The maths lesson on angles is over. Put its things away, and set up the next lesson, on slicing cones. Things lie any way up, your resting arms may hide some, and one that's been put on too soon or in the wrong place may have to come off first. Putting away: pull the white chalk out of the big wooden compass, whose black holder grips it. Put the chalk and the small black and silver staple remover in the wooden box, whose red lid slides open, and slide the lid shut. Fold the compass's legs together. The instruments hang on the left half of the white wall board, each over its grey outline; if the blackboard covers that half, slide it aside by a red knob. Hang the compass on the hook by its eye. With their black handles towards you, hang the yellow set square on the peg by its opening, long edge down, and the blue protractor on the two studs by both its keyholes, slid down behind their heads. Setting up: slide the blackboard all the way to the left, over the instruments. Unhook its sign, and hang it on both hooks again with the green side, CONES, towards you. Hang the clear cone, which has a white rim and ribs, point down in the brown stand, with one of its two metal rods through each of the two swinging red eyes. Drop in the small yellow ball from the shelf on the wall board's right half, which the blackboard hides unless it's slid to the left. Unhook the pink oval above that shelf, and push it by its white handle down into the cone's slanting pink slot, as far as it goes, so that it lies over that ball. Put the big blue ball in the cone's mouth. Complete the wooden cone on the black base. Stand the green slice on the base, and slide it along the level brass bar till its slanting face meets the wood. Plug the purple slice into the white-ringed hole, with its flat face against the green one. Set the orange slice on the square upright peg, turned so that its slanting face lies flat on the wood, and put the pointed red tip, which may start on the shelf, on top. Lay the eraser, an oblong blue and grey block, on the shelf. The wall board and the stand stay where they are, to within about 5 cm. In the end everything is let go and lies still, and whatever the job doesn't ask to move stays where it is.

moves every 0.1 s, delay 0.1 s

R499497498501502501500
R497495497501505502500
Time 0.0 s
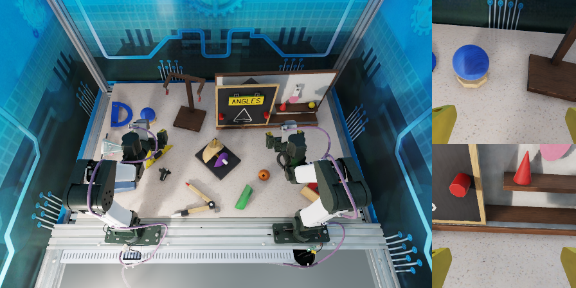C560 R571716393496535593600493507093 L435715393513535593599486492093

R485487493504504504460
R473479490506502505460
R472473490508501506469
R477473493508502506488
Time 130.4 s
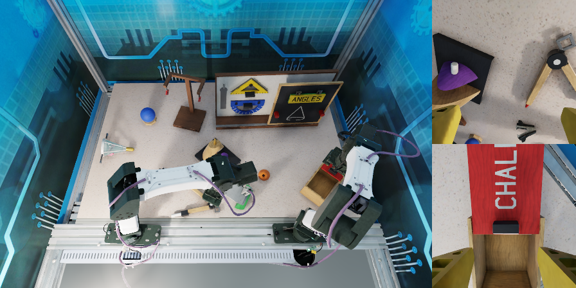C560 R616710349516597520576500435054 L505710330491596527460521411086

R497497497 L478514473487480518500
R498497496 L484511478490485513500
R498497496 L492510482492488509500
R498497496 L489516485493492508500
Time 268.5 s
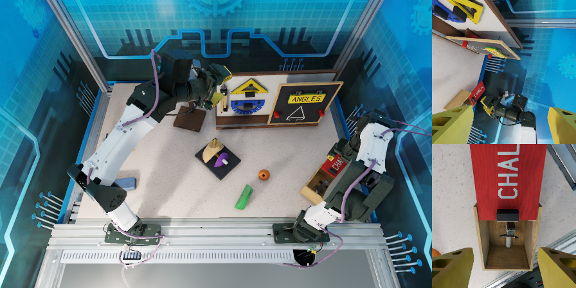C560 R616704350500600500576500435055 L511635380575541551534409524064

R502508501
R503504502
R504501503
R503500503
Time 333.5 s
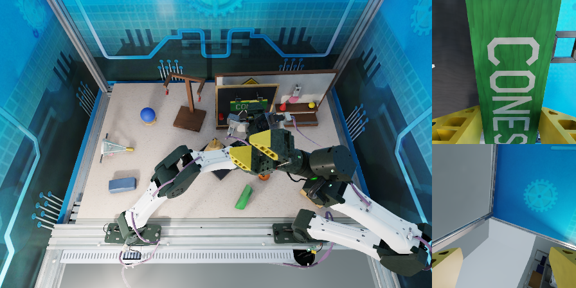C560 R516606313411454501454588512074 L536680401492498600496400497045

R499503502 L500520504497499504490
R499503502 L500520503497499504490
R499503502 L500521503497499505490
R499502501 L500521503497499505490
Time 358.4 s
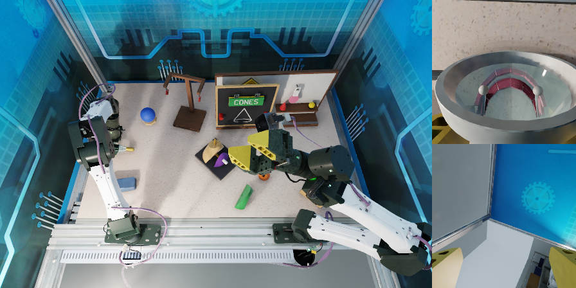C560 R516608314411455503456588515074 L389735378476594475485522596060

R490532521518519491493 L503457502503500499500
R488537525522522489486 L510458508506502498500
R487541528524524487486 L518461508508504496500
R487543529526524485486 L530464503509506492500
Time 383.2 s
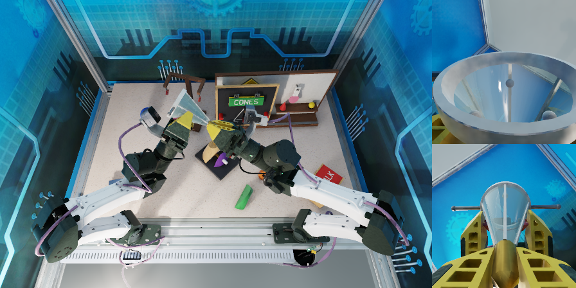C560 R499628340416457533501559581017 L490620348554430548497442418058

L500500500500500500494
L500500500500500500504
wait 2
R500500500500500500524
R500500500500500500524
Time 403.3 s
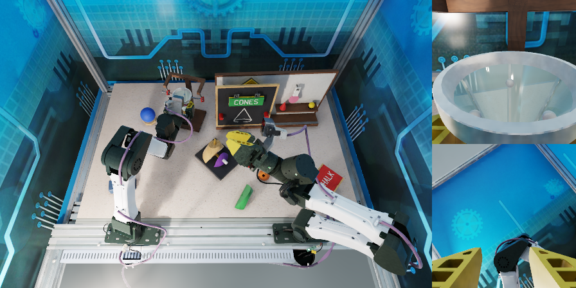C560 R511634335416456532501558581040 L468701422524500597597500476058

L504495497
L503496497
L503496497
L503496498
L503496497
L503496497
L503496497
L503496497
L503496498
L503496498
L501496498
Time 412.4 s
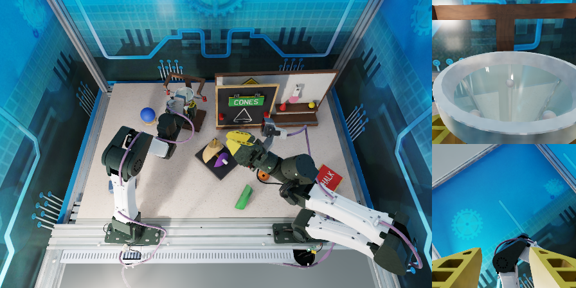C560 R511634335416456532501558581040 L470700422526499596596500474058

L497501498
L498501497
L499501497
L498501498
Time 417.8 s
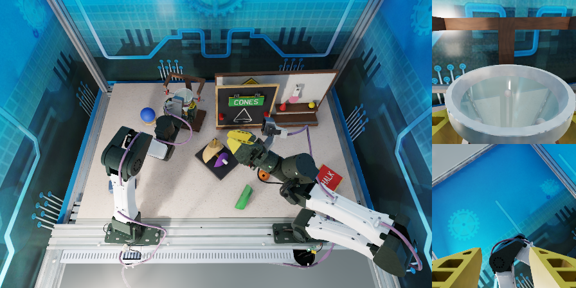C560 R513636337416459535505559580042 L469699419528495596596500472072

R540542533499521481505 L490503467498498500500
R544545536499522480500 L489504463498498500500
R544547537497523478500 L491503469
R544549538496523477500 L494501477498499500500
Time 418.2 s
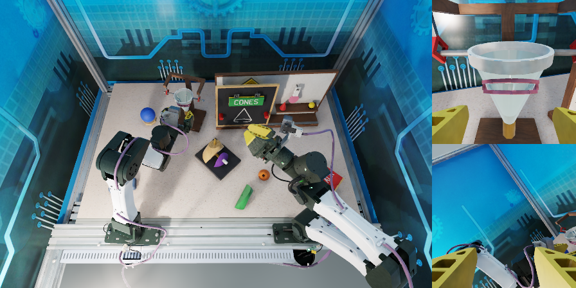C560 R525643347422468554529557577049 L466702410528498596596500472072

R544552540494522477500 L497496489
R545555542493522476500 L499496494
R546548541493521477500 L500498497
R547538539495520478500 L500501498
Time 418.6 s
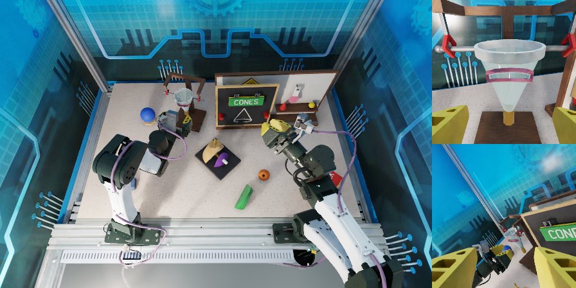C560 R545657364439487578564550558049 L465701405528498596596500472072

R550537539494521478500 L501501498
R552532538494523478500 L501502498
R551531538493522478500 L501501498
R553529540492521478500 L501501498
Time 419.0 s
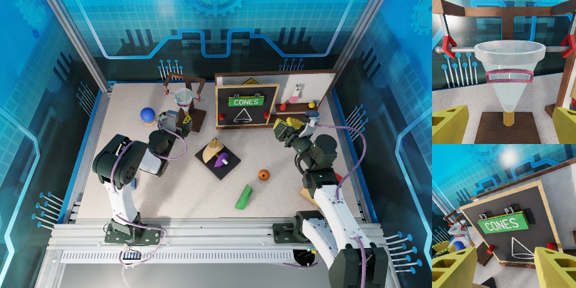C560 R561672377459507591584540535049 L465701405528498596596500472072

R555529541491521479500 L500501498
R556531541489521479500 L500501498
R555530539488520479500 L501502498
R556528540488519480500 L501502498
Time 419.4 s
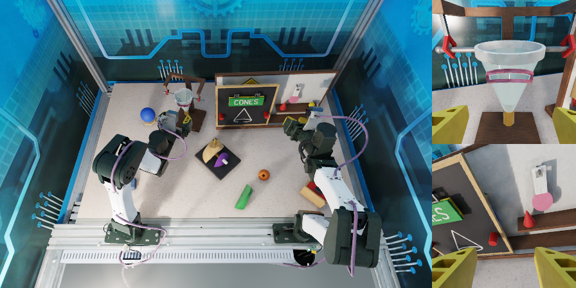C560 R577687390481528594595527512049 L465701405528498596596500472072

R555526539487518481500 L500501498
R554525539487517483500 L501502498
R546518534489514486500 L501501498
R539514529491512488500 L500501498
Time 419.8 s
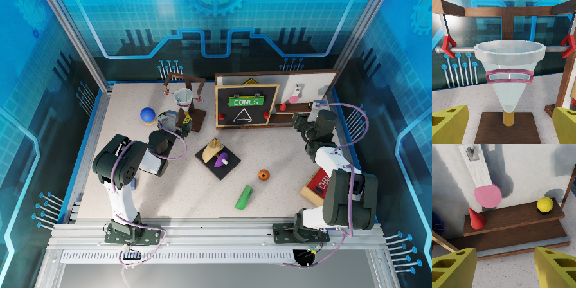C560 R590698401499543590599514494049 L465701405528498596596500472072

R529507521494509490500 L501502498
R523503518496507492500 L501502498
R520505520498505493500 L500502498
R520509525498504495500 L500502498
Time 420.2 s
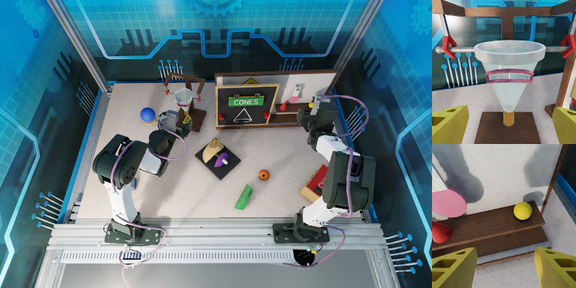C560 R598703409510549587599506485049 L465701405528498596596500472072

R517510523498504496500 L501502498
R514506520500503496500 L501502498
R510497514502502496500 L500502498
R509492511503502496500 L500502498
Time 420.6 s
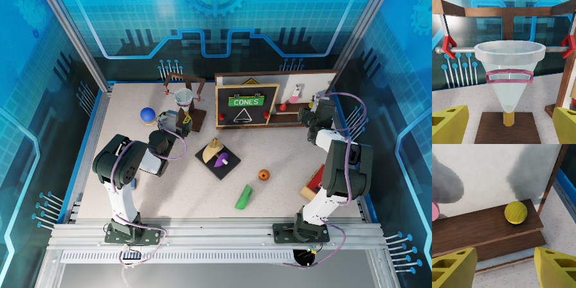C560 R602709415513554583598504483049 L465701405528498596596500472072

R508489510504502496500 L500502498
R508489509504502496500 L501502498
R507489509504502496500 L501502498
R507489509503502496500 L500502498
R507489509503501496500 L500503498498498501500
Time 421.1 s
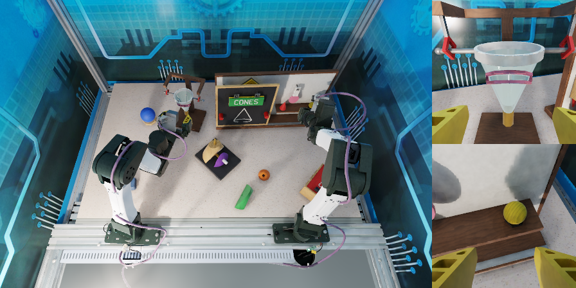C560 R602710415513554583598503482049 L465701405528497596596500472072

R507489509504501496500 L500503498498498501500
R507491508503501496500 L500503498497498501500
R507491508503501497500 L500503499
R506491508503501497500 L499503499
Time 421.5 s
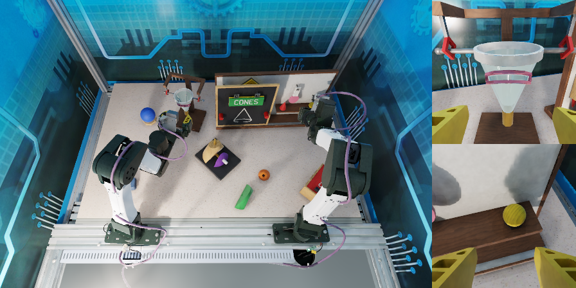C560 R602709415513553584598503482049 L465701405528497596596500472072

R506492508503501497500 L499505499497499501500
R505491508503501497500 L500505499497499501500
R505491508503501497500 L500505499497499501500
R505491508503501497500 L500505499497499501500
R505491508503501497500 L499505499497499501500
R505492508503501497500 L500505499497499501500
R505493507503501497500 L500505499497499501500
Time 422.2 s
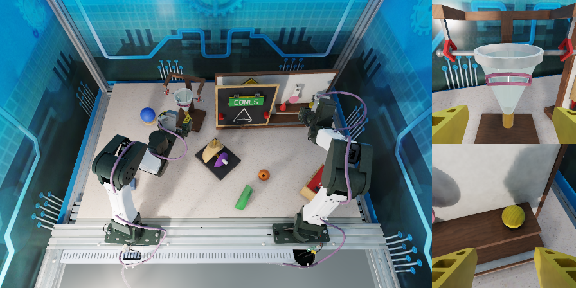C560 R603709416514553584598503482049 L465700405528497596596500472072

R504495505502501497500 L500505499497499501500
R504496504 L500505499497499501500
R503496504 L500505499497499501500
R503496504 L499506499497499501500
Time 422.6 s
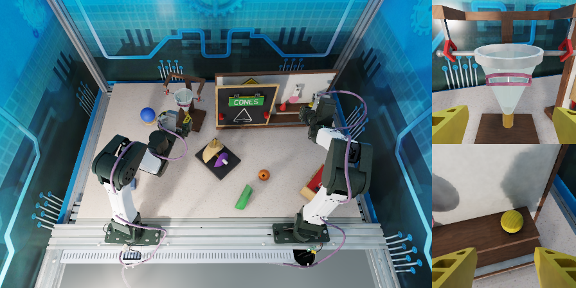C560 R603708416515552584598502482049 L465700405527497596596500473072

R503496504 L499506500
R503496504 L499505500
R503497503 L500503500
R502497503 L500503500
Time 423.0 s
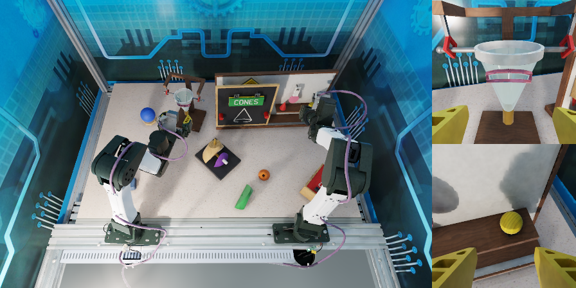C560 R603708417515552584598501482049 L465701404527499596596500473072

R501498502 L500502500
R501498501
R501498501 L500502500
R501498501
R503499507502501500500
R506499512503501499500
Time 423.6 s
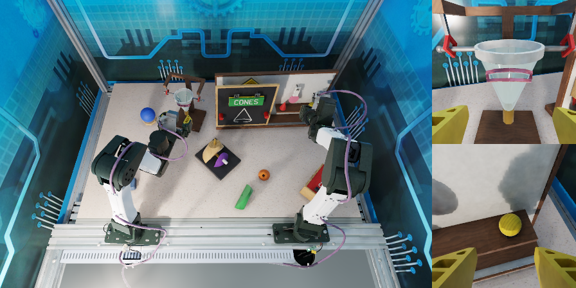C560 R604708417516551584598501482049 L465701404527499596596500473072

R509503517503502499500
R510505517
R509504515
R508502512
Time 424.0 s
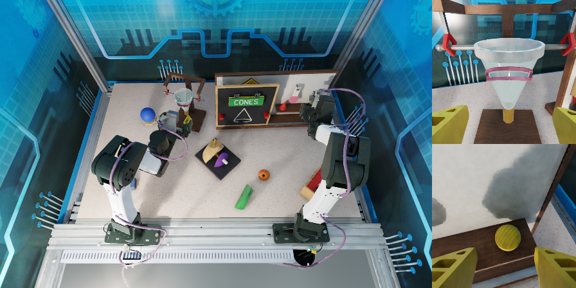C560 R605709421516550585598500481049 L465702404527500596596500473072

R506500510
R505501509
R504502509
R503502507
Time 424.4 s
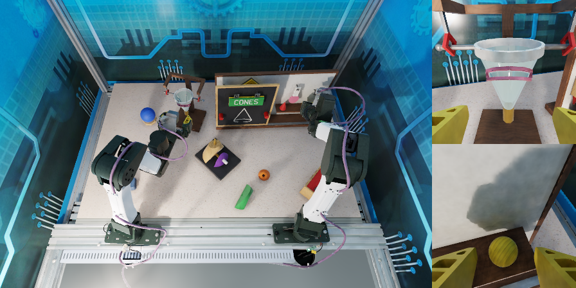C560 R607711425517550585598500480049 L465702404527500596596500473072

R503502507
R503502507
R502502506
R502502503
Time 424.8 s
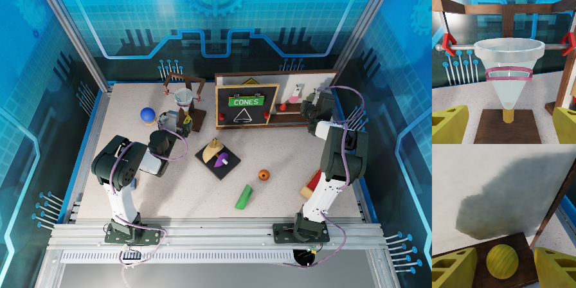C560 R608712427517549585598500480049 L465702404527500596596500473072

R501501502
R501499501
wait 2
R501500501500500500495
R501500501500500500495
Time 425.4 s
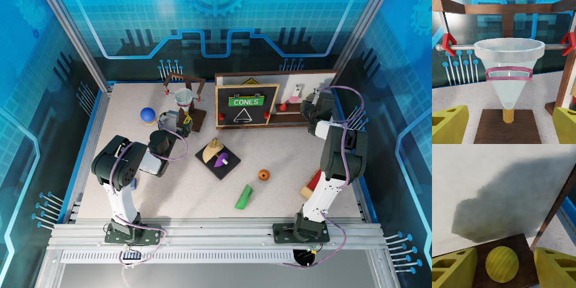C560 R608712428517549585598500480048 L465702404527500596596500473072

R501500501500500500492
R501501500500500500492
R501501500500500500492
R500502500500500500492
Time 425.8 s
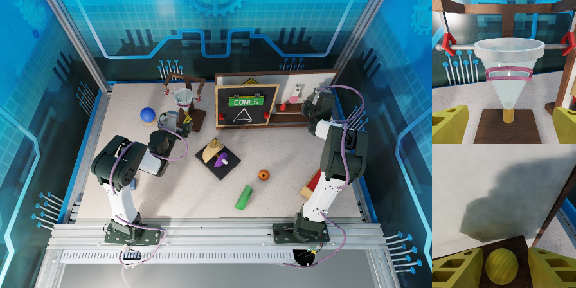C560 R608712428518549585598500480037 L465702404527500596596500473072

R500502500500500500492
R500501500500500500492
R500502500499500501492
R500502500499500501492
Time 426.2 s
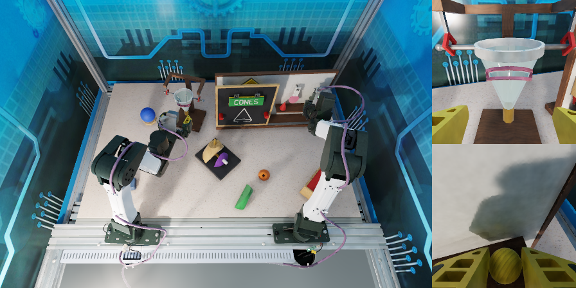C560 R608711428518549586598500480026 L465702404527500596596500473072

R500503500499500501492
R500503499499500501495
R499504498499500501495
R499504498499500501506
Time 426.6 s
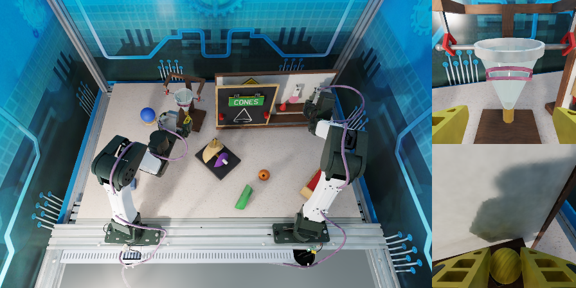C560 R608711428518548586598500480025 L465702404527500596596500473072

R499504499
R499504498
R499504498
R499503499
R499504499
R499504499
R499503499
R499503499
R499503499
R499503498
R499503498
R499503498
R499503499
R499503499
R499503499
R499503498
R499503499
R499503499
R499503499
R499503499
R499503499
R499503499
R499503499
R499503499
R498498494496500501500 L497499500501503500500
R497493489493500501500 L494498499501505500500
R493477489495499501500 L483499499501506500500
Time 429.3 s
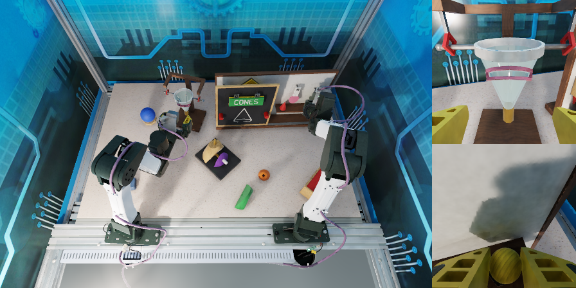C560 R608711428518549585598500480025 L465702404527500596596500473072

R489462488497499500500 L472497499501507500500
R482458473499498499500 L456495501502505499500
R478456460500498499500 L447493502502505499500
R470455456502497498500 L445493503503504499500
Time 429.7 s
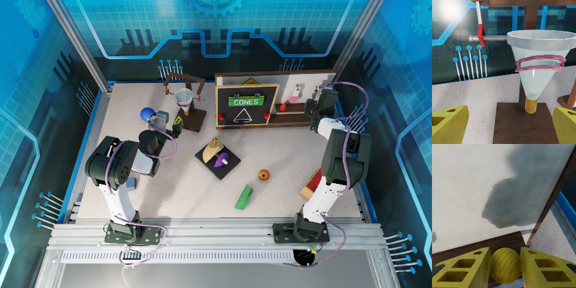C560 R607708425517553583598500480025 L455703404527502596596500473072

R467462458502497498500 L448493502503504499500
R472475467 L460493500503505500500
R479485473 L468494500503505500500
R480490473498502499500 L480494500503505500500
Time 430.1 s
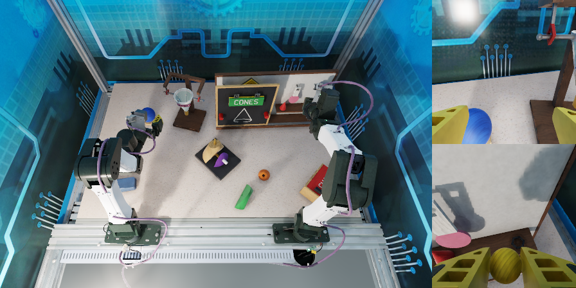C560 R599691415515547587599499484025 L432703406522502597597500478072

R477489471498502499500 L488494501503505500500
R460481468500501498500 L496494502503505500500
R449474467502500498500 L499494502503505500500
R439473469503498499500 L500494503503504500500
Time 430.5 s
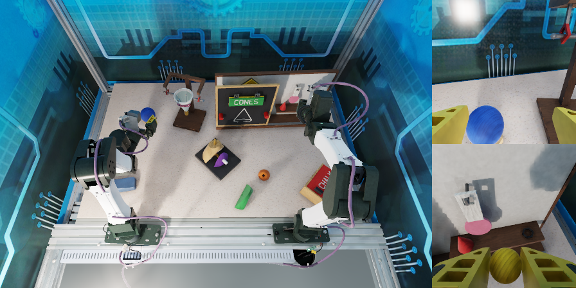C560 R589686409514547587599497485025 L428703405524502597597500476072

R438477471503499499500 L499494503503503500500
R439484475502499499500 L499494503503503500500
R439485479502500499500 L499494504503502500500
R440480482503500499500 L498494504503502500500
